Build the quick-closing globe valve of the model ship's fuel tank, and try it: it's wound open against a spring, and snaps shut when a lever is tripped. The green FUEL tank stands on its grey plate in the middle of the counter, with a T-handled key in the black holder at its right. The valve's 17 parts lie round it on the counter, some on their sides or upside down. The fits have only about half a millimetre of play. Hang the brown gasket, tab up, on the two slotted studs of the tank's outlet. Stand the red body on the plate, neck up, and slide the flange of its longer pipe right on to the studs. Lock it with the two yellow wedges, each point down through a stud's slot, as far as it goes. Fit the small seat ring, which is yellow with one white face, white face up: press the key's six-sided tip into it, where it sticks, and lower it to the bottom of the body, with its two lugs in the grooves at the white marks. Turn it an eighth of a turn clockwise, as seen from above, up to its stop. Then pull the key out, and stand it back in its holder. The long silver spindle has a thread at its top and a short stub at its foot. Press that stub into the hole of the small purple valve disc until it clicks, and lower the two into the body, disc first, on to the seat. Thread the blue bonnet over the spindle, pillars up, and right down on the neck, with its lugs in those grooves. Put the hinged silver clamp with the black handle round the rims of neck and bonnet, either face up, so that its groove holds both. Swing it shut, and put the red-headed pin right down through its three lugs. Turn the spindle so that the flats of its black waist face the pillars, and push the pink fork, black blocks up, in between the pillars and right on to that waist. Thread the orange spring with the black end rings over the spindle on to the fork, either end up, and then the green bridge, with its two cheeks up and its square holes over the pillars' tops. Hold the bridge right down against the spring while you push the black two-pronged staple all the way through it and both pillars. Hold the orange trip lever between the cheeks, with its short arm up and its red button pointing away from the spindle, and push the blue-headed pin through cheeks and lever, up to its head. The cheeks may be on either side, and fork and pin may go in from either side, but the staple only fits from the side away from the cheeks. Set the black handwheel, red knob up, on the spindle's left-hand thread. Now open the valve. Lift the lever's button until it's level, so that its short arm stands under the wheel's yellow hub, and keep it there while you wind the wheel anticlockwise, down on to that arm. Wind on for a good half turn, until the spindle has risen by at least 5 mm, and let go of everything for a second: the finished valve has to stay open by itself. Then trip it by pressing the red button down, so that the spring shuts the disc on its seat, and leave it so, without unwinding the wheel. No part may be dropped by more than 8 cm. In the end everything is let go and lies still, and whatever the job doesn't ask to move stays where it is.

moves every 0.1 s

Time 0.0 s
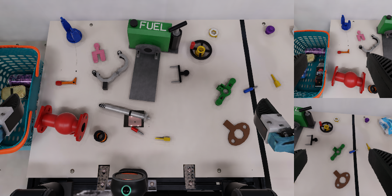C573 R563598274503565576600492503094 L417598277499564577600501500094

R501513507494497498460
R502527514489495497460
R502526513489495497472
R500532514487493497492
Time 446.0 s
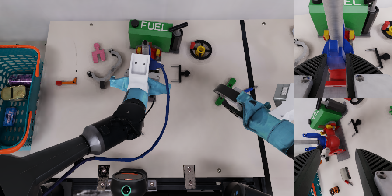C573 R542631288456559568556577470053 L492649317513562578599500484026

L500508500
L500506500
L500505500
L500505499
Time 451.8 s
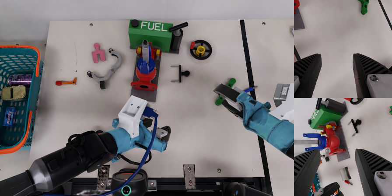C573 R542631288456559568556577470053 L503653273560573534578457455049

L504480522510490479500
L502481528512489480500
L496488536512486483500
L490493541512483487500
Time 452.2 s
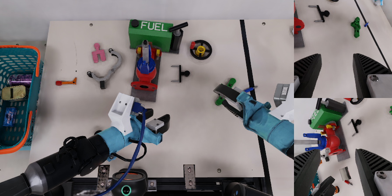C573 R542631288456559568556577470053 L503648281567556549574447458049

L481503542512482495500
L474511540510481502500
L473514533508484505500
L469517529506484508500
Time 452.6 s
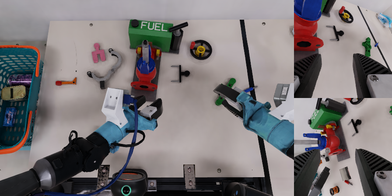C573 R542631288456559568556577470053 L497650292558550565580450467049

L465519527506484510500
L467518523505486510500
L462519521504485512500
L459521519503485514500
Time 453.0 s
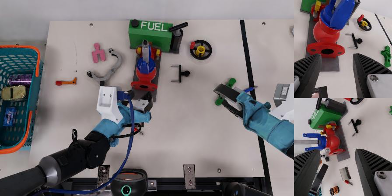C573 R542631288456559568556577470053 L488654298543552574588459477049

L462519516503486513500
L459521513501486514500
L456522511501486516500
L460519509501488515500
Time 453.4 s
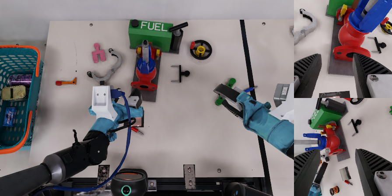C573 R542631288456559568556577470053 L477659302526556579595471489049

L458520506500488516500
L459519504499488515500
L460518502499488515500
L468514502499491512500
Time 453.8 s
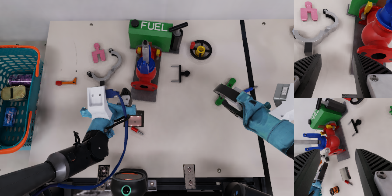C573 R542631288456559568556577470053 L467663303511559580599483500049

L472512500499493511500
L474511499499494510500
L475511498499494510500
L476510498499494509500
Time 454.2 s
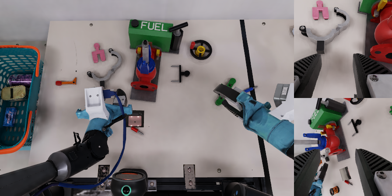C573 R542631288456559568556577470053 L463665302503561579599490504049

L478509499499495509500
L479508499499495508500
L480508499499495508500
L480508499500495508500
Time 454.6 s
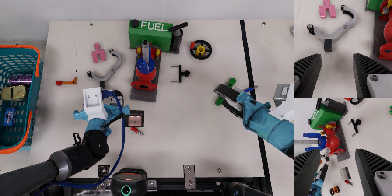C573 R542631288456559568556577470053 L459667302498563578600494507049

L482507499500496507500
L485505499500497506500
L487505499500497505500
L488504500500497505500
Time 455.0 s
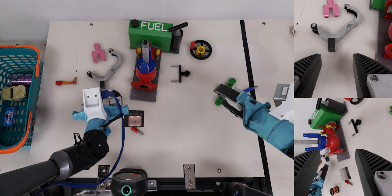C573 R542631288456559568556577470053 L458667302496563578600496509049

L488504500501497505500
L489504500501498504500
L491503500501498503500
L495502500
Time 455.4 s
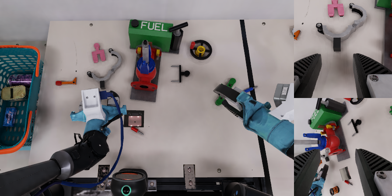C573 R542631288456559568556577470053 L455668301492562578599500510049

L498500500
hold
hold
hold
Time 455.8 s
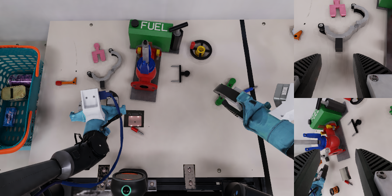C573 R542631288456559568556577470053 L455668302491562578599500511049

hold
hold
L500505508500500500493
L499510515500500500493
L499512519500500500495
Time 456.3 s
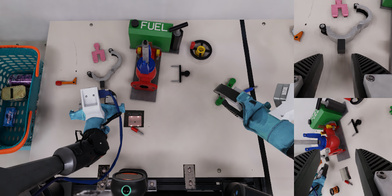C573 R542631288456559568556577470053 L453670304489562578599502512043

L503512518
L507508513
L507506510
L506506509
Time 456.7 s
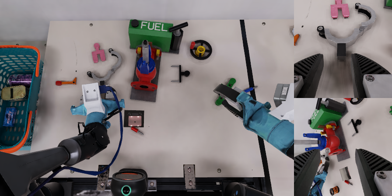C573 R542631288456559568556577470053 L452673308489561578599503512042

L506506509
L506506509
L506504508
L505504508
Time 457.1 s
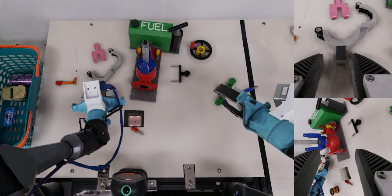C573 R542631288456559568556577470053 L452675310489561578599503512042

L505505508
L505505507
L506503505
L506501503
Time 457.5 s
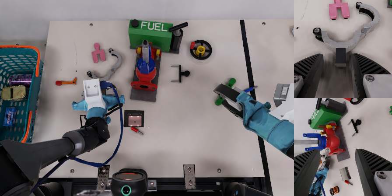C573 R542631288456559568556577470053 L452676312489561578599502512042

L506500502
L506501502
L505501501
L504501501
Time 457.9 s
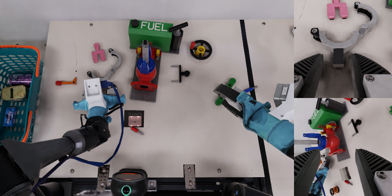C573 R542631288456559568556577470053 L453677312490562578599501512042

L502500500
hold
hold
L500500500501500500460
